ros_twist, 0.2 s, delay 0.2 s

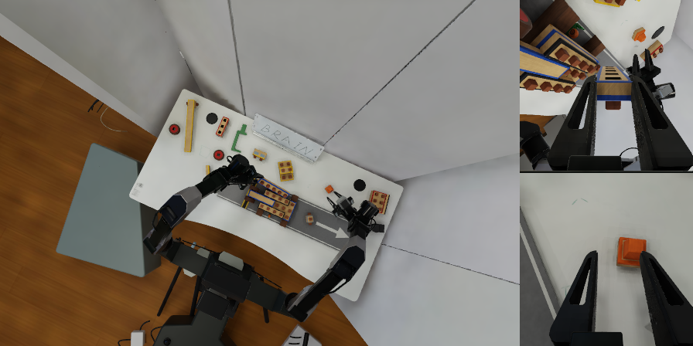R 503 -300 61, 40 73 -55, 89 -45 5, 39. L 428 41 166, 27 -65 -71, 76 -31 58, 31. Camera 330 -4 1430, 10 4 -99, 41 -91 0

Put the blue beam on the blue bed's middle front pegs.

right_twist: {linear: {x: -0.085, y: 0.036, z: 0.082}, angular: {x: -0.36, y: -0.07, z: 0.26}}
right_gripper: {position: 0.045}
left_twist: {linear: {x: -0.019, y: -0.048, z: -0.006}, angular: {x: -0.06, y: 0.10, z: 0.09}}
left_gripper: {position: 0.000}
